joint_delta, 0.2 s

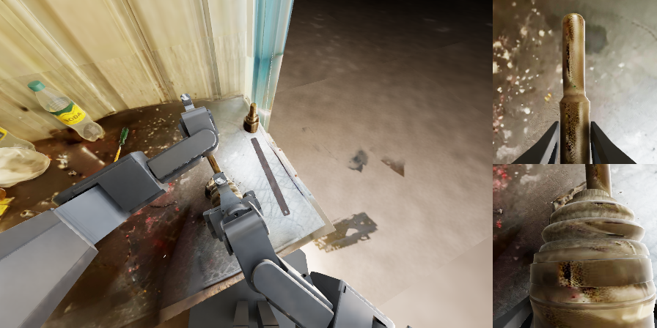R joints 6 -2 58 -115 19 -26 83, 341 72 126, 49 24 -84, 44 -90 0, 81. L joints 36 -21 -58 92 16 78 -85, 589 184 126, 46 22 -86, 44 -90 0, 25. Torso joints 60. Base. Camera 218 30 572, 50 -1 -87, -1 -100 0

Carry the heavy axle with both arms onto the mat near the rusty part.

R500500500500500500500460 L500500500500500500499475 B503493497
